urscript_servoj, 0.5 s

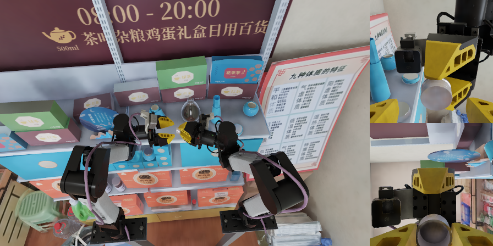R joints 19 83 27 57 -47 91, 302 -19 165, 41 91 1, -1 1 -100, 27. L joints -12 98 40 62 78 -6, 306 21 167, 0 -100 2, -100 0 2, 53. Camera -153 -19 867, 57 -2 -82, -7 -100 -3
servoj([0.3259, 1.4443, 0.4664, 0.9894, -0.8235, 1.5939]) # right
rq_move(183) # right
servoj([-0.2023, 1.7051, 0.7025, 1.0854, 1.3619, -0.1014]) # left
rq_move(112) # left

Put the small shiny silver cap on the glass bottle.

rq_move(255) # right
servoj([-0.2531, 1.7132, 0.7087, 1.0578, 1.3184, -0.0825]) # left
rq_move(111) # left
